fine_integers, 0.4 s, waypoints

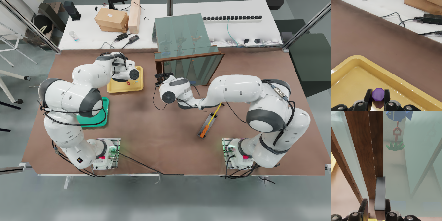R 483 47 205, 70 9 -71, 13 -99 1, 24. L 654 406 125, 59 49 -64, 65 -76 2, 17. Camera -33 28 1051, 32 1 -95, -1 -100 -2
48284,4748,20490,-28611,-1960,-11790,2416,65438,40623,12494,-24540,-9181,-11524,1732

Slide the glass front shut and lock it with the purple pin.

48091,7794,20530,-28712,-1883,-11769,2341,65456,40619,12484,-24527,-9190,-11530,8
